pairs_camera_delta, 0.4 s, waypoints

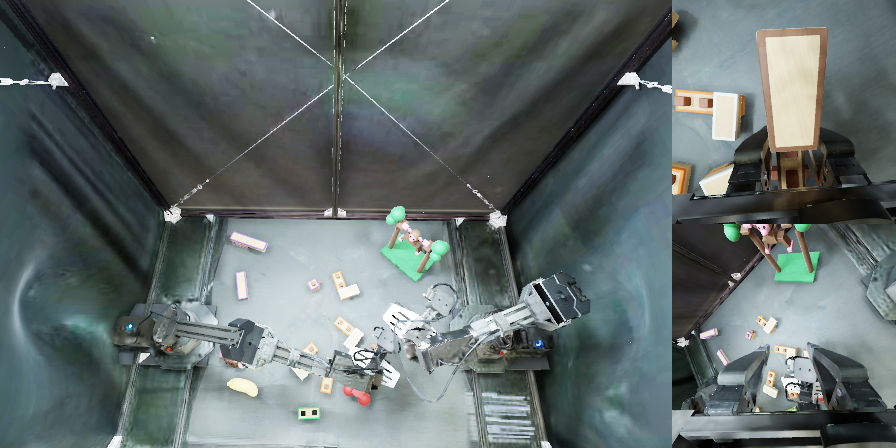R 166 227 969, -4 -16 99, 79 60 13, 49. L 117 405 1152, 21 7 98, 86 45 -22, 31. Camera 1241, 2 -45 -89

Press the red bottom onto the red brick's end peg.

R: position x=+0 y=+0 z=+0 rotation rx=+0.0 ry=+0.1 rz=+0.0 grip=+2 | L: position x=-1 y=+4 z=+11 rotation rx=+0.5 ry=+0.0 rz=+0.4 grip=-31
